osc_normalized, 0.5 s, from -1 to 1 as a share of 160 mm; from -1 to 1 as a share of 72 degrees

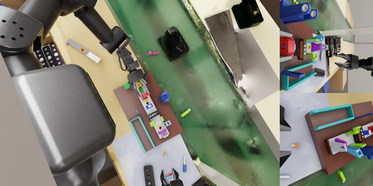R 199 -329 150, 21 55 -81, 94 -35 0, 37. L 280 51 147, -2 -96 -28, -100 2 0, 34. Camera 192 -67 973, 8 16 -98, 88 -48 0

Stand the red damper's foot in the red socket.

[0.000, 0.000, 0.000, 0.000, 0.000, 0.000, 0.31, -0.001, -0.001, -0.037, 0.000, 0.000, 0.000, 0.61]
